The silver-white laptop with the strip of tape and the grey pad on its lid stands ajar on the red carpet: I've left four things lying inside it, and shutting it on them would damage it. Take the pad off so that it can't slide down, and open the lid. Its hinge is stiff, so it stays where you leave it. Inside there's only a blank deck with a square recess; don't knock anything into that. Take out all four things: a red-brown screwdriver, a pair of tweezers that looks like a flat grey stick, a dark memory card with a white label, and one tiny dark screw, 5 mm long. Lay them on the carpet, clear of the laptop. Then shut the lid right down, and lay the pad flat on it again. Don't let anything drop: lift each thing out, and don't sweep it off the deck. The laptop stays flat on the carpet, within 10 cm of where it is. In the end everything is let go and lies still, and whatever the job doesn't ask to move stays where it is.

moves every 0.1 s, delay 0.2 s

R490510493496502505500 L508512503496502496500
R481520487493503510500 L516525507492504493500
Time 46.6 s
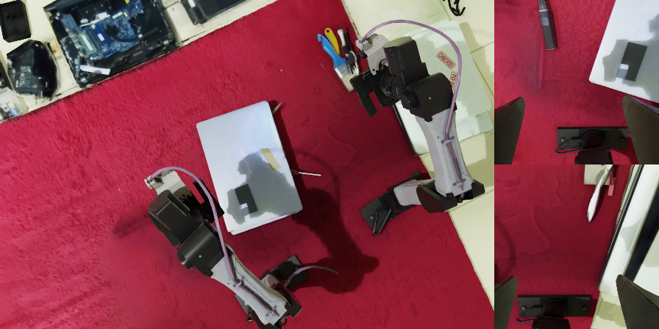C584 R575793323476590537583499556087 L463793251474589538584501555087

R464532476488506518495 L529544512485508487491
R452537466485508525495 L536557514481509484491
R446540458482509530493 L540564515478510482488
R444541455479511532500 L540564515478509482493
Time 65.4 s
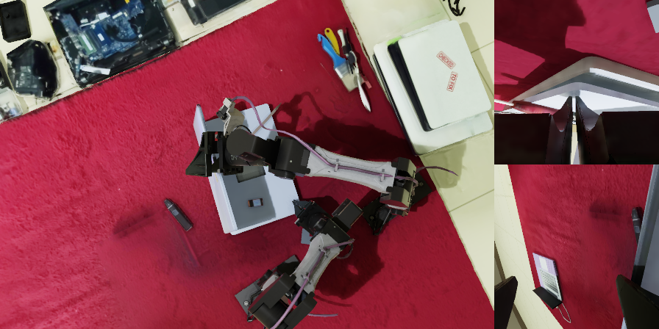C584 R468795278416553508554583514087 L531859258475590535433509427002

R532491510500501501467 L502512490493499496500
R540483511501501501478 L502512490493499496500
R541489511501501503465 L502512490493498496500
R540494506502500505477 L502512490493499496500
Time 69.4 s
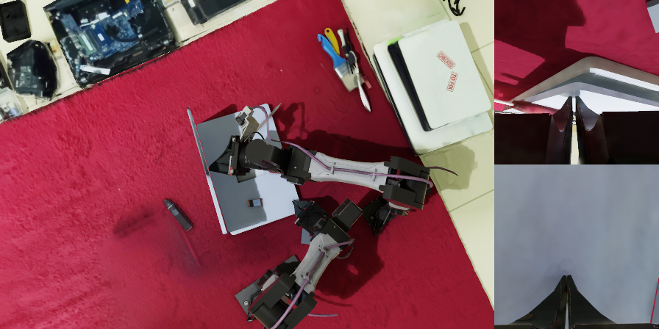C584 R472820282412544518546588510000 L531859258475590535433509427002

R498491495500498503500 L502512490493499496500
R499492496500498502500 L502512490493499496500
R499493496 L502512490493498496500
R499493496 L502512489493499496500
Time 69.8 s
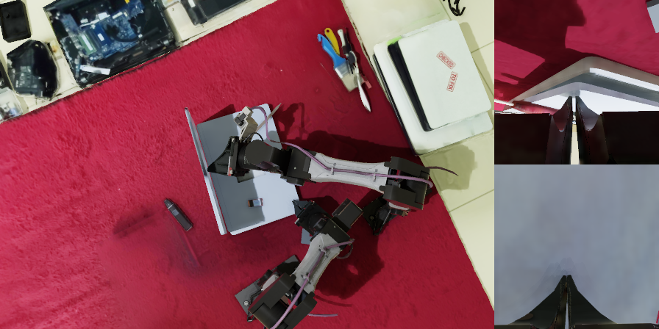C584 R472819281411543518545589509000 L531859258475590535433509427002

R499493496 L502512490493499496500
R499493496 L502512490493498496500
R499493496 L502512490493498496500
R500494496 L502512490493499496500
R500496497 L502512490493499496500
R501497497 L502512490493498496500
R501497497 L502512490493498496500
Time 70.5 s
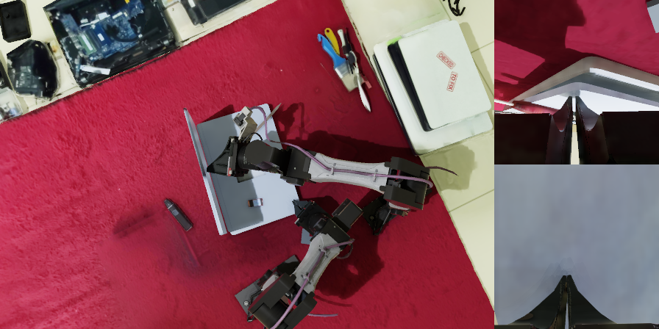C584 R471818281411542517544589509000 L531859258475590535433509427002

R501497497 L502512490493498496500
R501497497 L502512490493499496500
R501497497 L502512490493499496500
R501497497 L502512490493498496500
R501497497 L502512490493499496500
R501497498 L502512490493498496500
R501498498 L502512490493498496500
R501498499 L502512490493499496500
R501498499 L502512490493499496500
R493499497 L502512490493498496500
R484500494500499501500 L502512490493498496500
R479502493 L502512490493498496500
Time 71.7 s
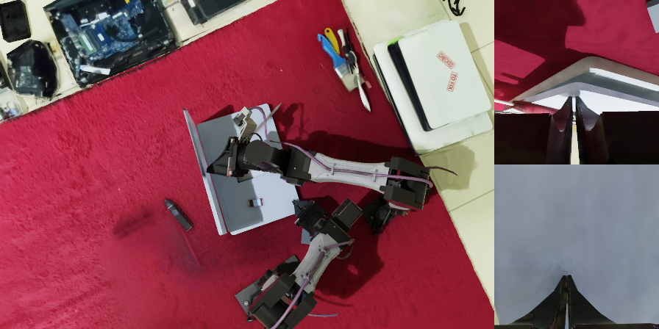C584 R471817280411542516544590509000 L531859258475590535433509427002

R479512496499501499500 L502512490493499496500
R484520500499502497500 L502512490493499496500
R487522502499503496500 L502512490493498496500
R503519511501503493514 L502512490493498496500
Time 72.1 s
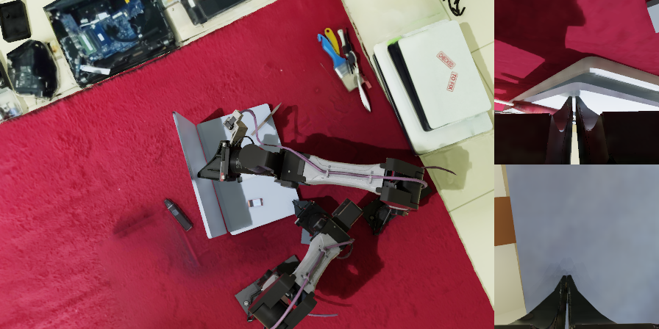C584 R465812277408537513538592511000 L531859258475590535433509427002

R517516520502504489507 L502512490493499496500
R537514533502506482509 L502512490493499496500
R552505546502508480500 L502512490493499496500
R551503559500516479509 L502498490493498496500
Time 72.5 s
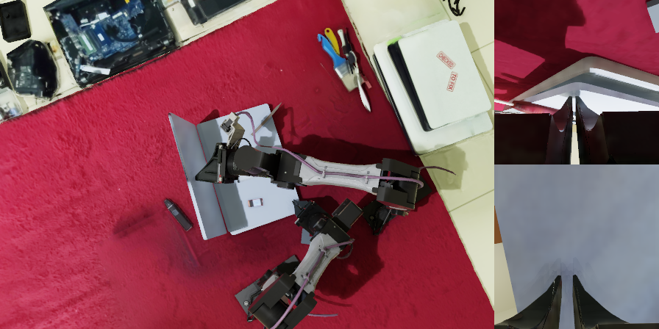C584 R466816275411544511545589510008 L531859258475590535433509427002

R546510561498521477506 L502484490493498496500
R541527557494524472508 L497465493494492492508
R540538558492527470505 L497447505499486486508
R537542562492529469508 L486451514501472480519
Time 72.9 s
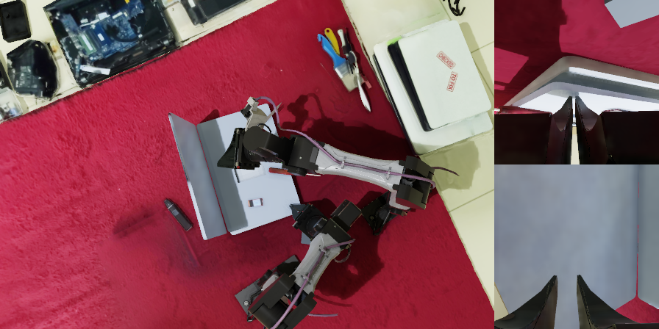C584 R482816285426565515566575500017 L528858253470592526433499426003

R539550562491530467506 L474467515500462477515
R541551561491530466508 L465481511497456476523
R543548560492530467505 L464485510495455476515
R544547559492529467508 L470494510496458477520
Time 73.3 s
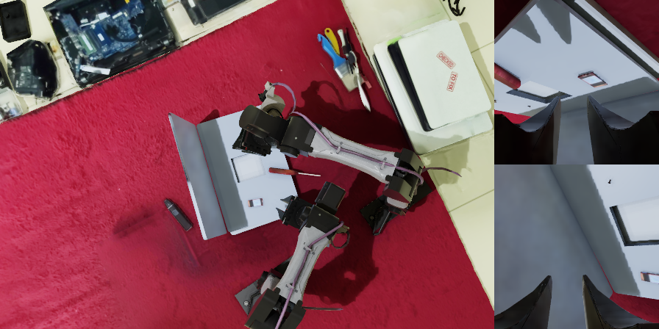C584 R493823297454587517583549474027 L518846256476596513459503409026

R545547558492528466506 L474502511497462478512
R542552552494525469507 L488511508499474483508
R538556547496521473500 L498516509501485488500
R532553534498515479500 L506514508503493492500
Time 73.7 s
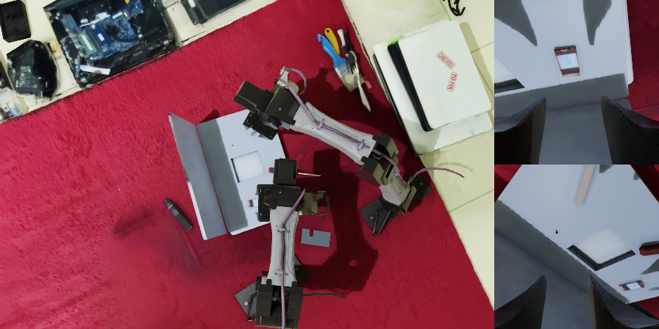C584 R503832309487599511584517448037 L504847257491600497504497400049

R527549525500510484500 L506513502501495494500
R525540518501507487500 L505507499501496496500
R527539513500505487500 L504502501501496497500
R529535512500504486500 L503499502502496497500
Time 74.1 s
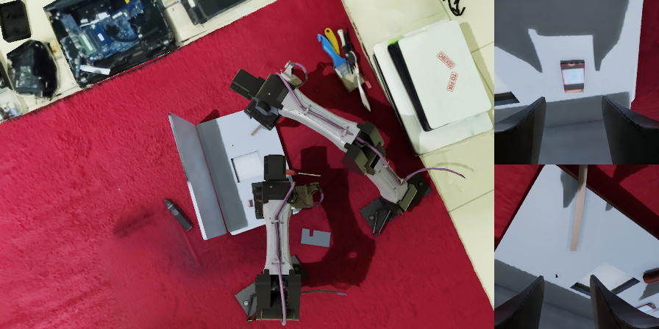C584 R505842316499600508578506438040 L504852259497600497510497401050

R529530512500504487500 L503499502502497497500
R528527512500504487500 L503499502502497497500
R528526512500504487500 L503498502501497497500
R528525512500504487500 L503498502502497497500
